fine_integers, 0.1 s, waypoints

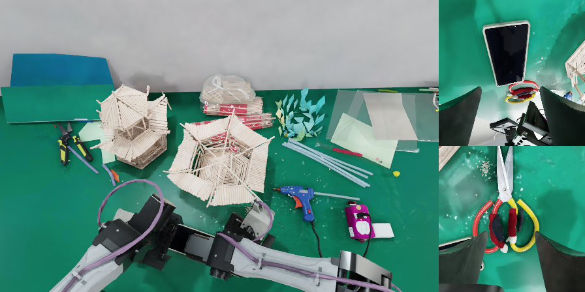R 166 -46 69, 45 -38 -81, -58 -81 6, 71. L 178 153 99, 21 -8 -97, 90 -36 23, 87. Camera 67 39 889, 44 -3 -90, -3 -100 1
16643,-4561,6910,26523,-8237,8304,7076,17847,15345,9948,24442,16496,1980,8700

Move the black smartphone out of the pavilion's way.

17173,-3338,6773,26624,-8441,8746,7008,17659,14514,8173,24196,16906,1867,8700
